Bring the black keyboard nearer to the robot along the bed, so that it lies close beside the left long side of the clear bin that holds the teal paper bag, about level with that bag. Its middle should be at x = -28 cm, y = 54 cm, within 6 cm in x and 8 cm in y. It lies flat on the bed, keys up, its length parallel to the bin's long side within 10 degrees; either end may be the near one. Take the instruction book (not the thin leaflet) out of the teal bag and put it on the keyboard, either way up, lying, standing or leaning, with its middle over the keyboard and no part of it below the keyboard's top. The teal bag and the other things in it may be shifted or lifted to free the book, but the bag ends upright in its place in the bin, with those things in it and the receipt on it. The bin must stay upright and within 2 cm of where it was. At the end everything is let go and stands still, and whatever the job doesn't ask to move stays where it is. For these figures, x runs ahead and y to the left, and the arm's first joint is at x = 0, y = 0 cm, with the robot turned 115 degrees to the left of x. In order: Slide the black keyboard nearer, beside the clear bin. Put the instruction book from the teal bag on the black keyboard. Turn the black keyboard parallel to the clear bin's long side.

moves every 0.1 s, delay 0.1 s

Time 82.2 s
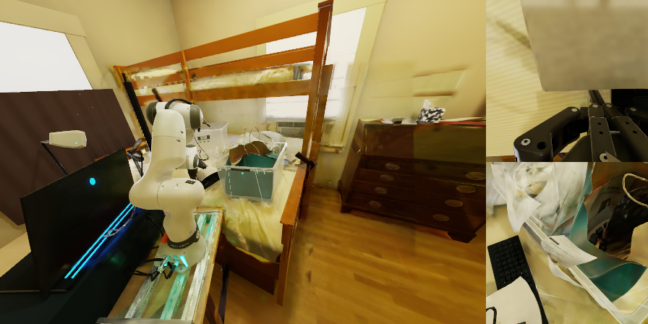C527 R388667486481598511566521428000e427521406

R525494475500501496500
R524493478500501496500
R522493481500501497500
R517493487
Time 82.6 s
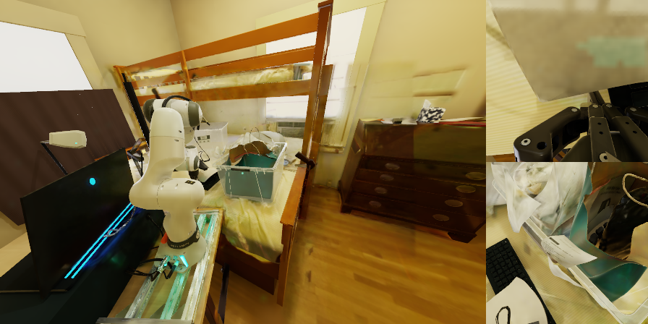C527 R392667480484598510565519427000e427518403

R515493489
R514493491
R513494491
R513494491
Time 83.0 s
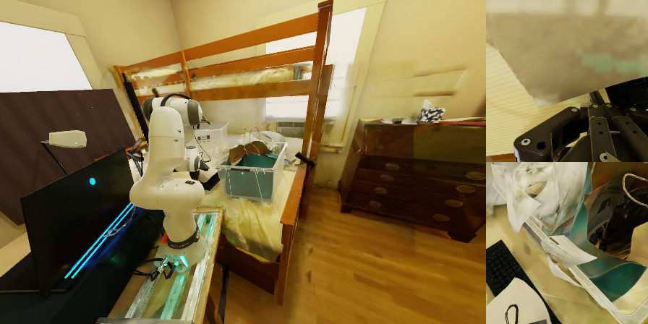C527 R395667477484598510565518426000e428517402

R513494491
R512494491501498498500
R509493493501498498500
R507493495
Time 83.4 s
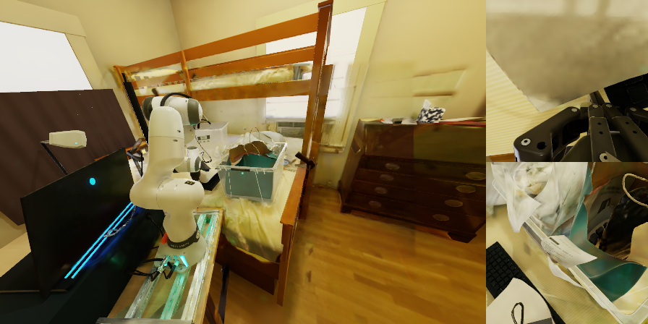C527 R397667475485598510565518426000e428516401

R506493497
R506494498
R506494498
R505494499
